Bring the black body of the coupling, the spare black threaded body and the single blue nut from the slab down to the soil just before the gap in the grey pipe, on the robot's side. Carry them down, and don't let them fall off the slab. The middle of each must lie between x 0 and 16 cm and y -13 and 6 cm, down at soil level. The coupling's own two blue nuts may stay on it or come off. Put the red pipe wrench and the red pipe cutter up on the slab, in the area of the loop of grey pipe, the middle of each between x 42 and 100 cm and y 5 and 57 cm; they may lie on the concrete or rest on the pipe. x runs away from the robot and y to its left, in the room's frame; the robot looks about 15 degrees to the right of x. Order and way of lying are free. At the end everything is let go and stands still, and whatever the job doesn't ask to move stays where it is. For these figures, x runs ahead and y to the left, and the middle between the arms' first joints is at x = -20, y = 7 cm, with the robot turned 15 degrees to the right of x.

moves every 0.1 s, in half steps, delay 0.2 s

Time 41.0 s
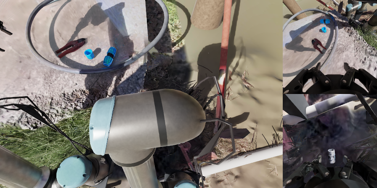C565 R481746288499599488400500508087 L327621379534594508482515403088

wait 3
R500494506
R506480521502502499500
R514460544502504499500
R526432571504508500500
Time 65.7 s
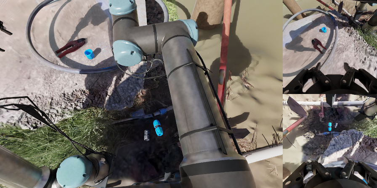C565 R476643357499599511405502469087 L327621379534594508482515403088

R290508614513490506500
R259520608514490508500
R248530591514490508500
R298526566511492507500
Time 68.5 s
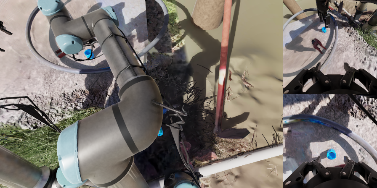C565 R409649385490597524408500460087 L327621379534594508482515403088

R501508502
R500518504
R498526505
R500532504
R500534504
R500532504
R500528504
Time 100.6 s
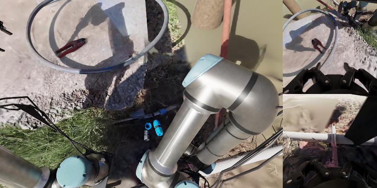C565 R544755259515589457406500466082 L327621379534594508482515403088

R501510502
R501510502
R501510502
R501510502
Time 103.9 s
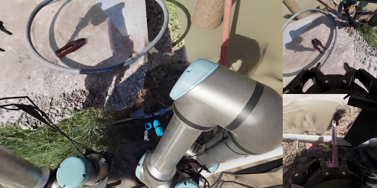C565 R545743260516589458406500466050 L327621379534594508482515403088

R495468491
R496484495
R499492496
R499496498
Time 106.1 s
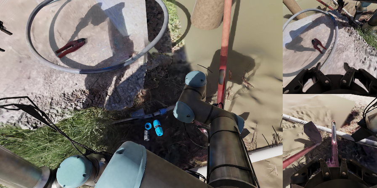C565 R553699301519595475419500441050 L327621379534594508482515403088

R443256553515466507490
R451306535513474506490
R447310518512476504490
R446328503510478505490
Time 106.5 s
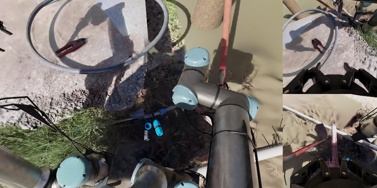C565 R547669311519597484429503430050 L327621379534594508482515403088

R449344495510480503490
R457374493508484504490
R470414494505488502490
R482448496503492501490
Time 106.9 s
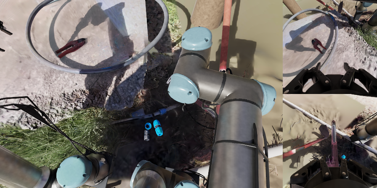C565 R541650312518598490435504424050 L327621379534594508482515403088

R491472499
R496486500
R498492501
R498496501
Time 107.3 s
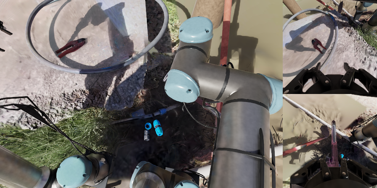C565 R539644311518598491437504422050 L327621379534594508482515403088

R499496503
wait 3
R499494513502496499490
R491482544502482499490
R477468594501462497490
R456454653500438496490
R424444711500414494490
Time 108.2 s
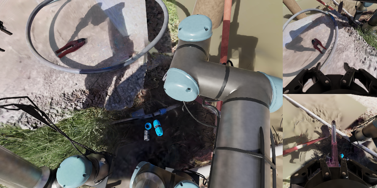C565 R538643313518598492440505420050 L327621379534594508482515403088

R382442763499392492490
R394456716500412494490
R354466739499400492490
R385480673500426494490
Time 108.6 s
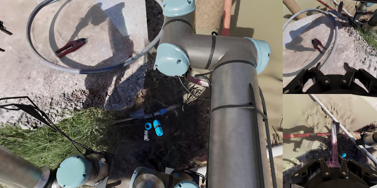C565 R531637335522598498468506405050 L327621379534594508482515403088

R336490703499410492490
R282502723500396487490
R312506684498414490490
R264520692500402487490
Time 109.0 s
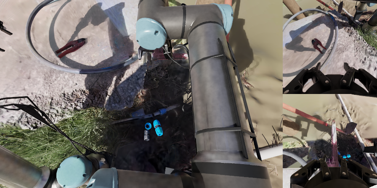C565 R515633360524597507504506400050 L327621379534594508482515403088

R320520635499428492490
R279532639500418489490
R250542631501414487490
R294536601500430489490
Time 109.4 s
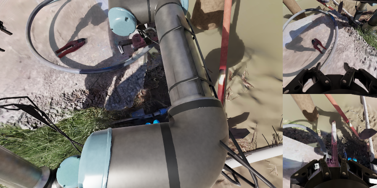C565 R490635383524596515542504409050 L327621379534594508482515403088

R284544590502430489490
R302544571501438491490
R334538553501450491490
R383528535502464493490
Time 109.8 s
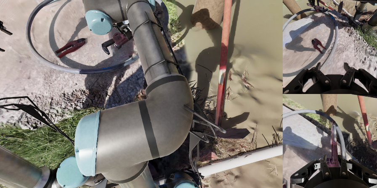C565 R460640397522595523570501429050 L327621379534594508482515403088

R428518520500478496490
R464510511501488497490
R483504506
R491502505
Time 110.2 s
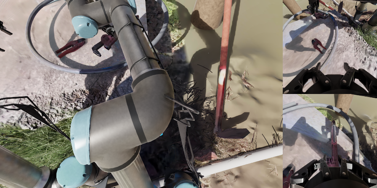C565 R447643401521594527579500439050 L327621379534594508482515403088

R497500503
hold
hold
hold
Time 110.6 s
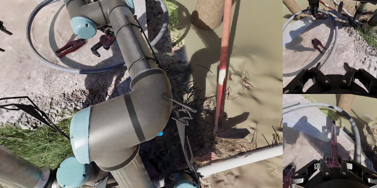C565 R446644401521594527581499441050 L327621379534594508482515403088

R500536504
R500604504
R500640500
R501626497
R500590496
R500552496
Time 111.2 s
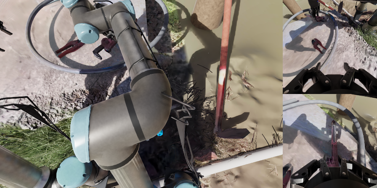C565 R446655402521594528581500441050 L327621379534594508482515403088

R501528497
R501514497
R502508499
R502506499
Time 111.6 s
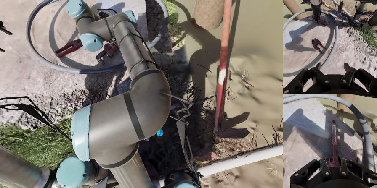C565 R446660402521594528581500441050 L327621379534594508482515403088

R500504500
R500504500
R502504499
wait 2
R502502499500500500528
R502502499500500500528
R502502499500500500528
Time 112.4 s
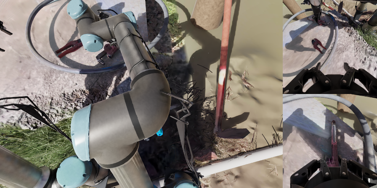C565 R446661402521594528581500441050 L327621379534594508482515403088

R500502500500500500528
R501490497498500501522
R501478497498500501506
R501466497
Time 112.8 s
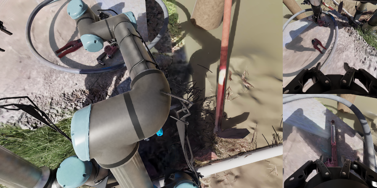C565 R446661402520594528581500441078 L327621379534594508482515403088

R500456500
R500452500
R500450500
R500452500
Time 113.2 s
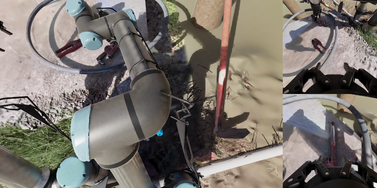C565 R446658402520594527581500441078 L327621379534594508482515403088

R501452497
R501452497
R501450497
R502450499
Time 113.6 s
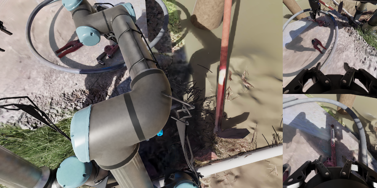C565 R446652402520594527581500441078 L327621379534594508482515403088

R500450500
R500450500
R500448500
R500448500
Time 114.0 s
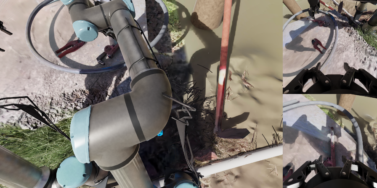C565 R446646402520594527581500441078 L327621379534594508482515403088

R501460497
R501474497
R501486497
R500492500
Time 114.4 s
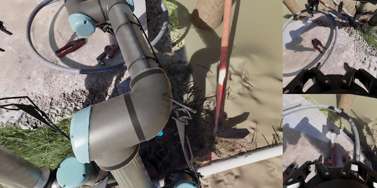C565 R446641402520594527581500441078 L327621379534594508482515403088

R500496500
hold
hold
hold
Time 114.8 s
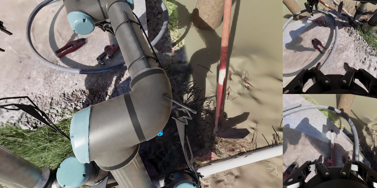C565 R446639402520594527581500441078 L327621379534594508482515403088

hold
hold
hold
hold
